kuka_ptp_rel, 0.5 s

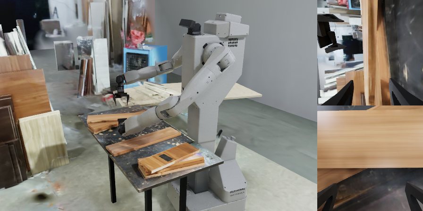R joints -4 -60 12 83 -4 -4 76, 502 -469 122, 8 52 -85, 98 -19 -2, 89. L joints 51 9 -92 -45 -61 -44 -37, 555 -226 62, -17 -97 -18, 3 18 -98, 46. Camera 965 1701 912, -32 -88 -34, -94 34 0

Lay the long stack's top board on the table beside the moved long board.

R: PTP_REL {A1 -0.06, A2 0.16, A3 0.15, A4 -0.24, A5 0.12, A6 0.19, A7 -0.11}
L: PTP_REL {A1 -0.12, A2 -2.00, A3 -0.18, A4 2.68, A5 -0.54, A6 -0.18, A7 -0.93}
L: GRIP(45.1)
